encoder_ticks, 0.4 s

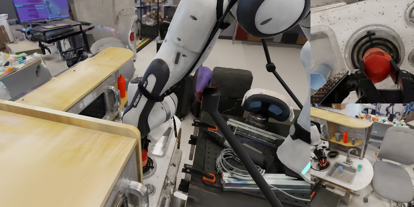R joints 31 49 -22 -117 44 158 -16, 552 45 143, -1 0 -100, 17 99 0, 44. Camera 312 586 747, 28 -81 -52, -95 -32 0
2403,2609,1800,722,2552,3847,1867,44

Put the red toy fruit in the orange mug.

2405,2619,1799,734,2561,3845,1862,62
